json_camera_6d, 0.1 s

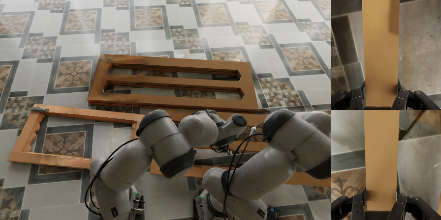R 662 230 1170, 0 48 88, -6 88 -48, 58. L 323 210 1182, -2 47 88, 7 -88 47, 58. Camera 1187, 2 -48 -88
{"right": {"position": [0.662, 0.230, 1.170], "rotation": [0.998, 0.055, -0.026, -0.061, 0.877, -0.477], "gripper": 0.058}, "left": {"position": [0.323, 0.210, 1.182], "rotation": [-0.997, -0.070, 0.011, 0.067, -0.881, 0.468], "gripper": 0.058}}

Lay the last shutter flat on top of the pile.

{"right": {"position": [0.655, 0.203, 1.124], "rotation": [0.998, 0.065, -0.015, -0.064, 0.873, -0.484], "gripper": 0.018}, "left": {"position": [0.316, 0.181, 1.134], "rotation": [-0.997, -0.077, 0.005, 0.070, -0.878, 0.474], "gripper": 0.018}}
